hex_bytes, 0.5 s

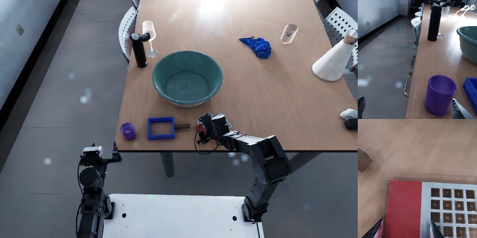R 113 956 502, -35 76 55, 84 0 54, 46. L -338 831 374, -5 9 99, 100 -4 5, 87. Camera 980, -2 85 52, 100 2 0

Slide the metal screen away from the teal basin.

80C7788255137FBB6DACE800800800800800800000
